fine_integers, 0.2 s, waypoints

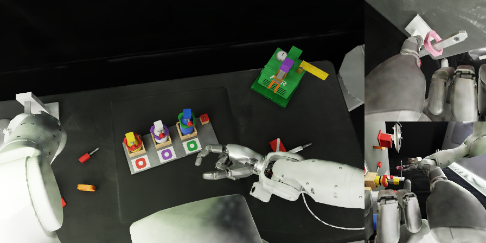R 322 -59 173, -25 97 1, -79 -20 58, 38, tips -54 -71 200, -51 -117 200, -27 -76 100, -7 -79 93, 14 -82 84. L 515 401 143, 17 1 -98, -1 100 1, 59, tips -53 61 198, -51 131 199, -26 77 98, -6 78 94, 16 80 88. Camera 170 25 1028, 32 -6 -94, -18 -98 0
32220,-5857,17308,-10843,15862,18203,3816,-5440,-7095,20039,-5111,-11749,19965,-2736,-7604,9981,-702,-7870,9259,1384,-8203,8448,51521,40149,14299,-115,29668,196,5868,-5320,6133,19820,-5126,13082,19866,-2583,7723,9842,-554,7832,9399,1588,8046,8815

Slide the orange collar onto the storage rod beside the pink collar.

32243,-5898,17331,-10855,15885,18208,3952,-5422,-7143,20028,-5077,-11668,19946,-2737,-7606,9980,-703,-7872,9256,1391,-8193,8459,52547,33488,16416,1312,28889,278,6052,-5309,6160,19818,-5115,13053,19864,-2578,7716,9851,-554,7832,9399,1592,8041,8822
